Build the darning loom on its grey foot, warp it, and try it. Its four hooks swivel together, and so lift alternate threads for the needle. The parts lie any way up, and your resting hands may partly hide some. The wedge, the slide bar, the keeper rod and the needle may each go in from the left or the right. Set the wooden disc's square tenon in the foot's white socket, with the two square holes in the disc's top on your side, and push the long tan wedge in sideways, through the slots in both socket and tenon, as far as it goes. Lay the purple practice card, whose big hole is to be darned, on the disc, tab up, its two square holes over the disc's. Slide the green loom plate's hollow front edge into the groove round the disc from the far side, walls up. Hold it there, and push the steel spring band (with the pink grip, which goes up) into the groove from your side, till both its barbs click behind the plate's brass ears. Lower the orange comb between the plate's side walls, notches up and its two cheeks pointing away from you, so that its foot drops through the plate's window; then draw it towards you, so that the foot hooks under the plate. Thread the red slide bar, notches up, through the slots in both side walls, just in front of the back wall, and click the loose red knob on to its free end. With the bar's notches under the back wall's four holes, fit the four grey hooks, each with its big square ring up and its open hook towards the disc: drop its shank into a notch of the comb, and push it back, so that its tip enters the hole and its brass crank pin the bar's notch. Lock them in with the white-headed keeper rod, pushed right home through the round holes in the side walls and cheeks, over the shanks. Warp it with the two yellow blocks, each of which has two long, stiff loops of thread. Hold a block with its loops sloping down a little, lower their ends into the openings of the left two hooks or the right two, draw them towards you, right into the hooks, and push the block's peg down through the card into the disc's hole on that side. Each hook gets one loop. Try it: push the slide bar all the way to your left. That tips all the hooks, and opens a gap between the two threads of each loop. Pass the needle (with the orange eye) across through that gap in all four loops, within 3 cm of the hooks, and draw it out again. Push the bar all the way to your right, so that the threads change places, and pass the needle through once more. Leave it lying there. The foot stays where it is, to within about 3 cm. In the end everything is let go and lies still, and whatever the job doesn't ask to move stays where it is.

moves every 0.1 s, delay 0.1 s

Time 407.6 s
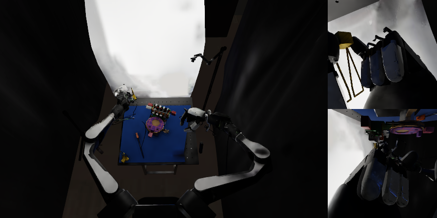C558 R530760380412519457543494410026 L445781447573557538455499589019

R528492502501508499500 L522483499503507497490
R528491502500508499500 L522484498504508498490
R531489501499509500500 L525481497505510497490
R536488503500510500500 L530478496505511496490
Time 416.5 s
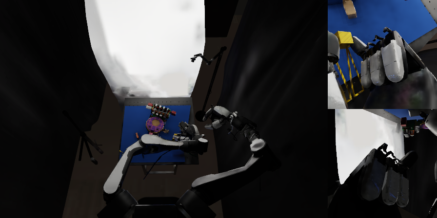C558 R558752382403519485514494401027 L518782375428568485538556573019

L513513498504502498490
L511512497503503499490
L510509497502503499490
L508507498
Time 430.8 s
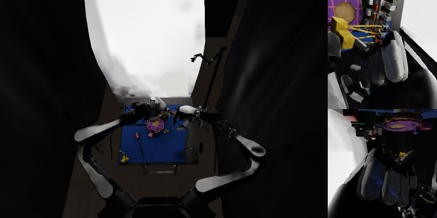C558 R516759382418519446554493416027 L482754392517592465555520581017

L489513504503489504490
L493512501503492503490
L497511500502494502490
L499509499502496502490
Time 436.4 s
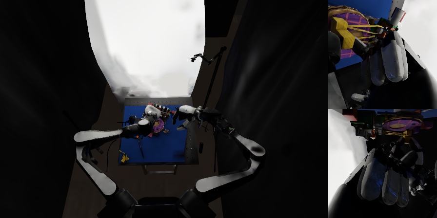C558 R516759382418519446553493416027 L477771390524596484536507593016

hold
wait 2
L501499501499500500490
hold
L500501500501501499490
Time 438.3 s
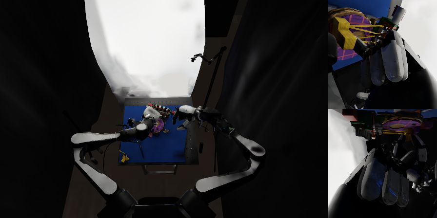C558 R516759382418519446553493416027 L476773389527596488538500593026

L500499501500500500507
L500499501500500500506
L500500501500500500505
L500500501500500500505
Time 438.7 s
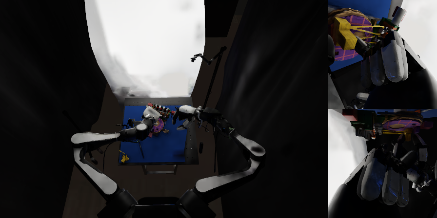C558 R516759382418519446553493416027 L476773390527596488537501593029

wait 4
R503503486502497497511 L500498500
R506506471505494495511 L500495500
R508507462505493494509 L500493500
R506504474502496496507 L501495500
R503501475504496495506 L500494500
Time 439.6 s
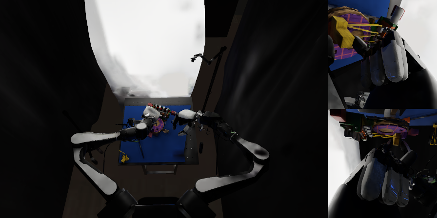C558 R517761372424527441560494420032 L476771390527595488538501593029

R499500468507494492506 L500491500
R498499464507493492505 L500489500
R494497463508492492505 L500484500
R493498464510493490505 L499479500
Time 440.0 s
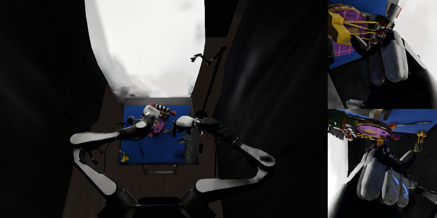C558 R516763359434541437566493425033 L476767390527596488538501592029

R493497471509494492505 L500481501
R490497472510494493505 L497475501497502495500
R488499471511493491505 L495467501494505490500
R489498475510494492505 L494468504495503489500
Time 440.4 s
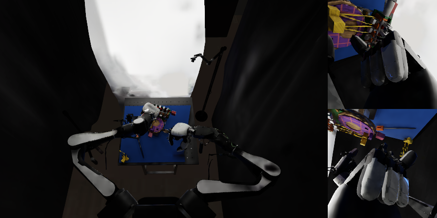C558 R513762349445556438571492430033 L476758389530593481543505590029

R485498474512492492505 L486472507495503488500
R482500473514492491505 L483475504492505486500
R479500473515492491505 L478480506491504483500
R478501474514491490505 L476485508491504483500
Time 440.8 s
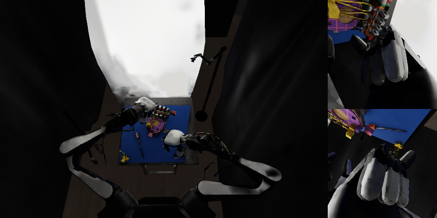C558 R507763339457570443574492433033 L472748390542585468553506585029

R475502476516490490505 L473495507490504483500
R472503476516489489505 L473501506490503484500
R468504476518489488500 L472508506490503484500
R464505476518488488500 L472514506489504484500
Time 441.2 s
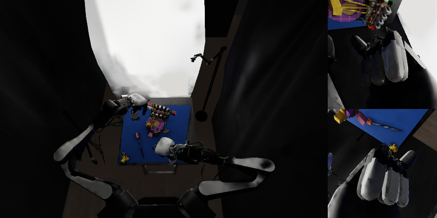C558 R498764333471585456576492435033 L464748391553569451564505577029

R460507477518487488500 L473519506488503485500
R458509476517488488500 L474522506488503485500
R454511479519489487500 L477524504488504486500
R449512480520490488500 L479526504488505487500
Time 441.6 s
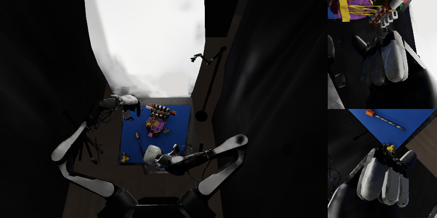C558 R487766329489596473581492442033 L455755393561549438571501571029

R457509483515492491500 L488518502492503492500
R454511483515492491500 L492514501492503493500
R452513484515492491500 L496511500491506489500
R463511485510494494500 L496511501492505492500
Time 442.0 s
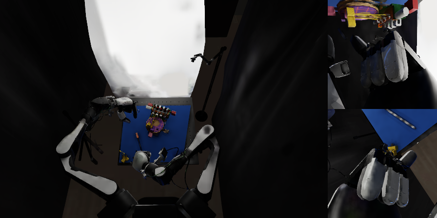C558 R474770329503600494583494444033 L451760393563532429575498566029

R465512487509495495500 L498508501496503498500
R465512497512496493500 L502503499
R469513497510498495500 L503500499
R469514498509498496500
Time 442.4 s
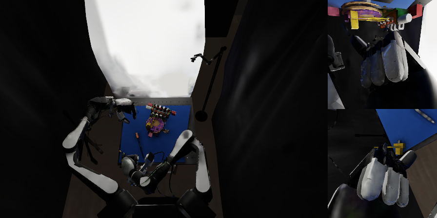C558 R461774329511599510585496447033 L450763394562529427576499564029

R468515502511498494500
R468515503511499494500
R468517504510499496500
R467519506510498496500
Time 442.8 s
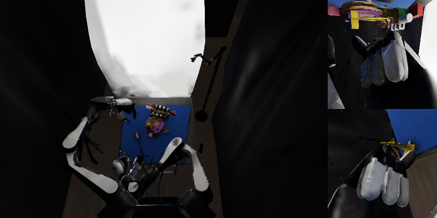C558 R450778332518595526585498448033 L450763394562529427577499564029

R470519508510499495500
R479514504506499497500
R484513503505499498500
R486513505505499498500
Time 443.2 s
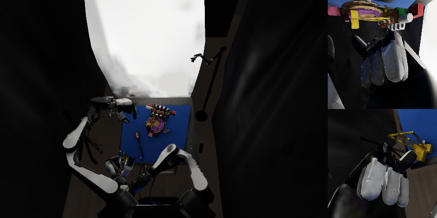C558 R442784336522590537586500449033 L450763394562529427577499564029

R488514505504500498500
R491512505503500498500
R492509504503500499500
R494507502
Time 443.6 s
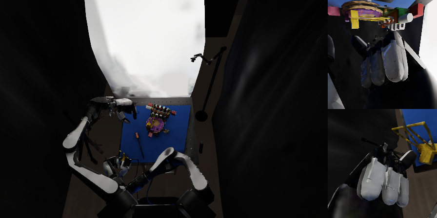C558 R438788339524588541586501449033 L450762394562529427577499564029

R495507501502500499500
R495506502
R495506502501499499500
R495506502502499499500
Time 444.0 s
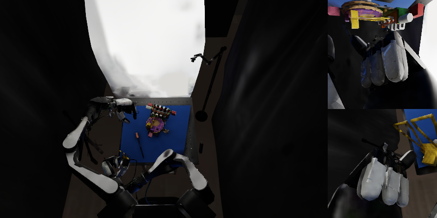C558 R436790340524587543586501449033 L450762394562529427577499564029

R497505501
R499503499
hold
hold
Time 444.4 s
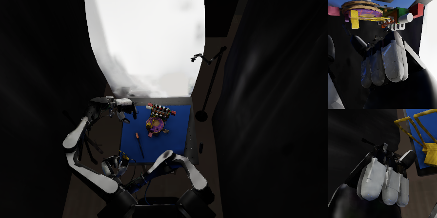C558 R435791340525586544586501449033 L450762394562529427577499564030

hold
R501508501
R503515503
R503518502
R503517502499500498500
R502512502
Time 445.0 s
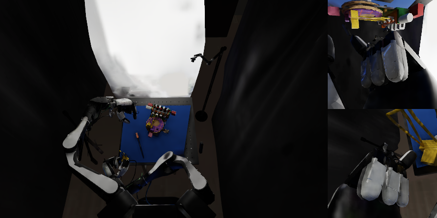C558 R436796341525586545587500450033 L450762394562529427577499564030

R502509502
R502507502
R502506503
R502504502
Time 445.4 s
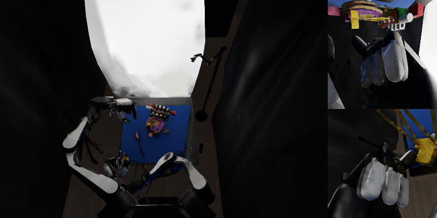C558 R436798341526586544587500450033 L450762394562529427577499564030

R501502501
R501502501500501500465
R501502501500501500465
R501502501500500500480
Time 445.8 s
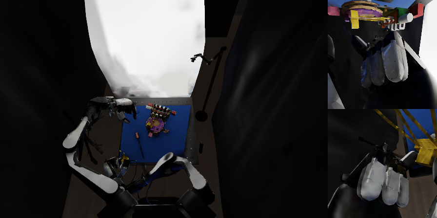C558 R436799342526586545586501450018 L450762394562529427577499564030

R501501500500500500485
R501501499500500500485
R500501500500500500485
R500491499
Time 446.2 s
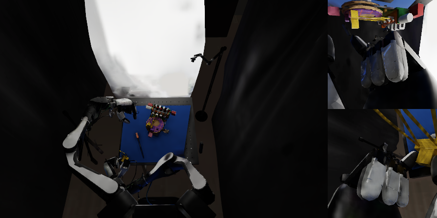C558 R436799342525585545587501450018 L450762394562529427577499564030

R500482498
R500477499
R498472502
R498481503
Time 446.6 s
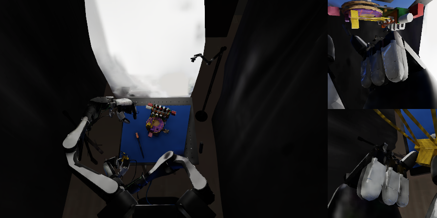C558 R436793341526586543586499450018 L450762394562529427577499564030

R499491503
R500497503
R500497502
R500497502
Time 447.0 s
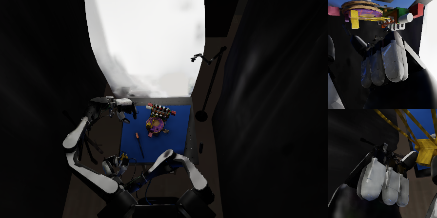C558 R436791341526586544586500450018 L450762394562529427577499564030

R500498501
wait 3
R507482506494500503490
R513464512488499505490
R518457523487499508490
R522464529486500508490
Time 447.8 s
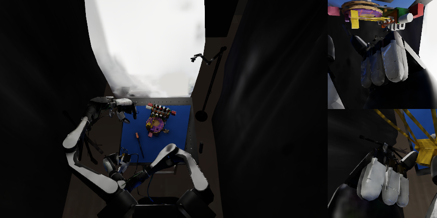C558 R439781343519593532587499452018 L450762394562529427577499564030

R526475530484500507490
R527478530484500507490
R527479530484500507490
R527480530484501507490
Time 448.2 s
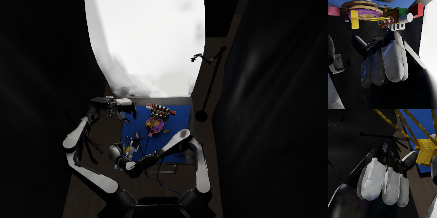C558 R447773351510599509589495454018 L450762394562529427577499564030

R527482530484501508490
R527484530484502508490
R528485530483502508490
R527486530483502508490
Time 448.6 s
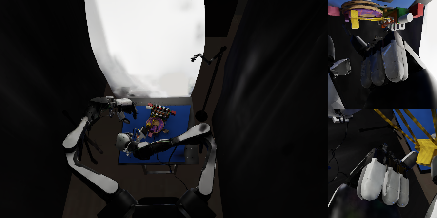C558 R456767359500599486590494458018 L450762394562529427577499564030

R526487529482502509490
R526487529482503509490
R526488530481504509490
R525489529481504509490
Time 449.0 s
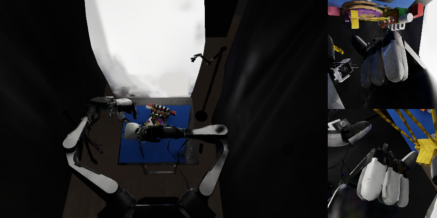C558 R464763366492593463593493463018 L450762394562529427577499564030

R524490528480505509490
R523490527480505509490
R523492526480504508490
R524493526480503508490
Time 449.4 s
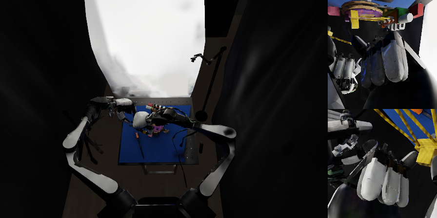C558 R473760375482580442593495464018 L450762394562529427577499564030

R524495525480503508490
R523497525480503507490
R522501522481502506490
R518502519484501505490
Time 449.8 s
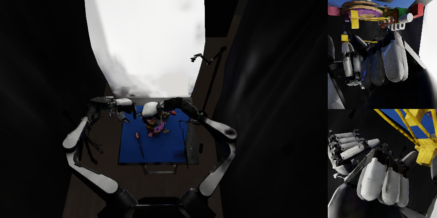C558 R482758384473561425593497463018 L450762394562529427577499564030

R512502514487500504490
R507504510491500503490
R504506507493500503490
R503507505493500503490
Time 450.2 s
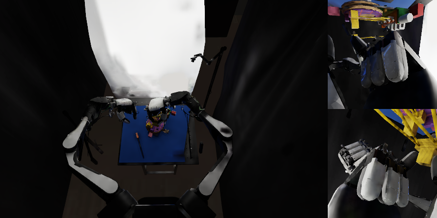C558 R487759388470549418593497464018 L450762394562529427577499564030

R503506505494500502490
R503506505495500501490
R502505504495500502490
R502505504495500502490
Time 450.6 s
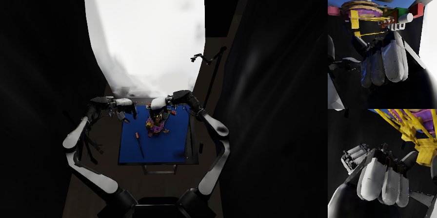C558 R489761390469543415594497465018 L450762394562529427577499564030

R501504503496500501490
R499502501
R497500499
R498500499
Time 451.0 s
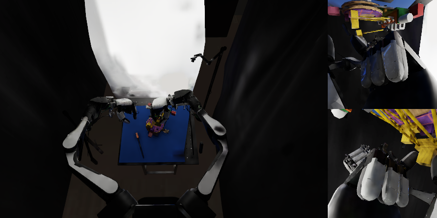C558 R489762390469541414594497465018 L450762394562529427577499564030

hold
hold
hold
hold
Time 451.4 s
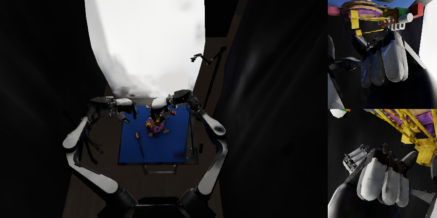C558 R489762390469540414594497465018 L450762394562529427577499564030

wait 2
R500503499500501501490
R501506498
R502506498500502500490
R502506500
R501505501
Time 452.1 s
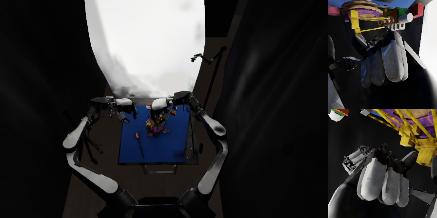C558 R489764390468540414593498464018 L450762394562529427577499564030

R501505501
R501505501
R500503501
hold
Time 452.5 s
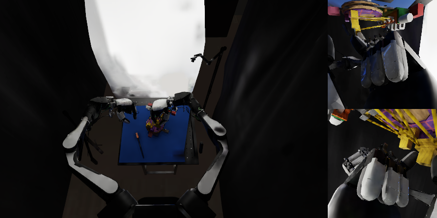C558 R489766390467540414593497463018 L450762394562529427577499564030

hold
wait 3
R502499501501500501490
R503500502501500502490
R502502501
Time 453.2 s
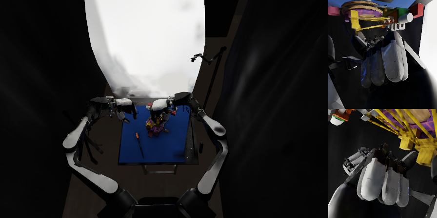C558 R489765390467540415593500464018 L450762394562529427577499564030

R501505500
R500505498
R499505498
R500504499
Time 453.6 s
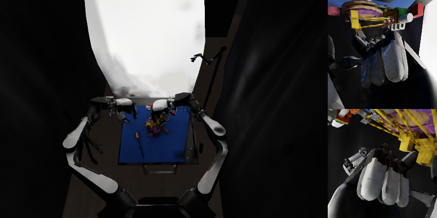C558 R489767390466540415593500463018 L450762394562529427577499564030

R501504501
R501502501
hold
hold
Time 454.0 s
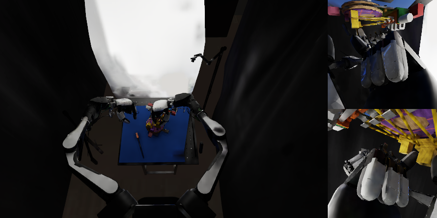C558 R489768390466540415593499463018 L450762394562529427577499564030

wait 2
R501501500
R500501498
R499501496
R499500495
R500500495
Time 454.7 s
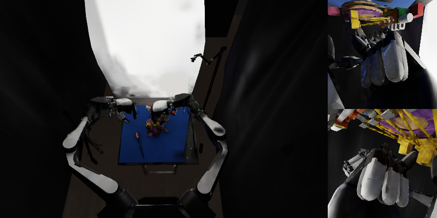C558 R489768389467540415593500464018 L450762394562529427577499564030

R501500496
R501500496
R501500497
hold
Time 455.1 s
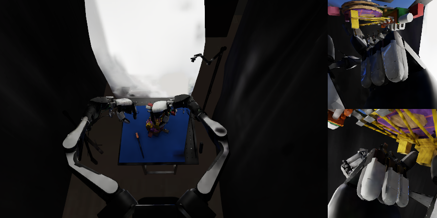C558 R488768388466540415593500463018 L450762394562529427577499564030

hold
hold
hold
hold
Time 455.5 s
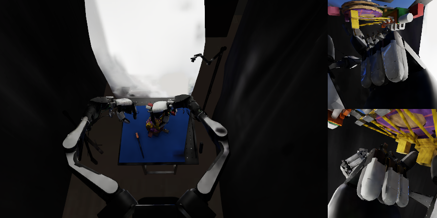C558 R489768388466540415593500463018 L450762394562529427577499564030

hold
R499500501
R499500502499500499490
R498502501501500498490
R498503499504499498490
R498503498505499498490
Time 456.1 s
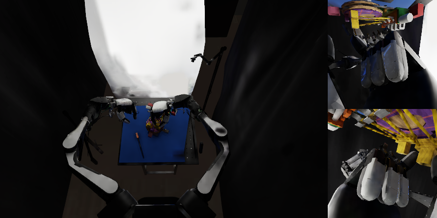C558 R489769388467542415593498462018 L450762394562529427577499564030

R498503497505500499490
R498502498504500499490
R499501498
hold
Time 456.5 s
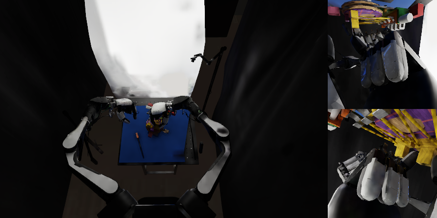C558 R488770388468546418593498463018 L450762394562529427577499564030

hold
hold
hold
R499500500502500500490
hold
